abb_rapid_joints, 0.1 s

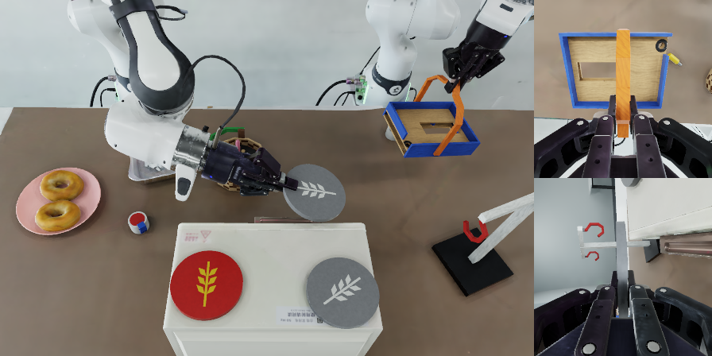R joints 15 15 9 -109 95 131 -32, 607 31 250, 20 94 -27, -5 -26 -96, 11. L joints -24 -34 16 -128 1 99 -16, 394 383 314, 2 -14 -99, 17 -98 14, 15. Camera 1059 -40 887, -59 4 -80, 2 100 3
T_ROB_R: MoveAbsJ [14.7,14.8,9.3,-108.6,94.6,131.2,-31.8], vmax, fine, tool0;
T_ROB_R: g_MoveTo 10.9;
T_ROB_L: MoveAbsJ [-24.1,-33.5,15.7,-127.8,0.5,99.1,-16.5], vmax, fine, tool0;
T_ROB_L: g_MoveTo 15.4;

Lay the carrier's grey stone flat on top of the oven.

T_ROB_R: MoveAbsJ [14.1,16.4,6.5,-101.9,88.0,136.5,-24.2], vmax, fine, tool0;
T_ROB_R: g_MoveTo 0.0;
T_ROB_L: g_MoveTo 0.4;
